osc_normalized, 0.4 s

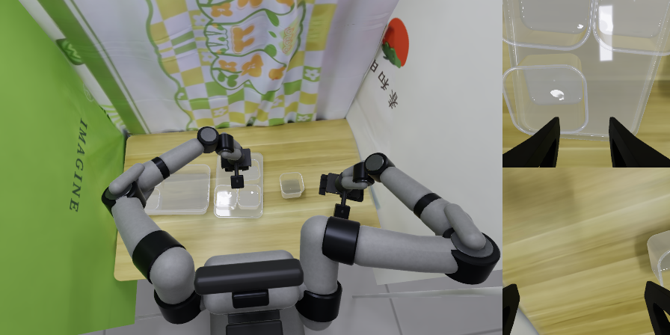R 267 -310 164, 0 0 -100, 28 96 0, 89. L 408 19 128, 0 0 -100, 1 100 0, 35. Camera -36 -10 1126, 41 -2 -91, -8 -100 -2

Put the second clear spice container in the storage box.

[0.000, 0.000, 0.000, 0.000, 0.000, 0.000, -0.99, 0.052, -0.010, 0.010, 0.002, -0.010, 0.014, 0.21]
